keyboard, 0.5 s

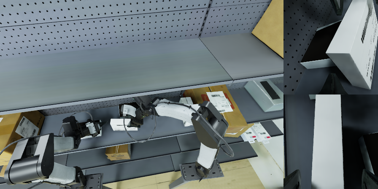R -89 704 367, -65 76 0, 0 0 100, 68. L -235 717 362, 80 24 54, 39 48 -79, 0. Camera 807, -2 78 62, 100 2 0

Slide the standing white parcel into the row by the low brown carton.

R> a4 r1 w1
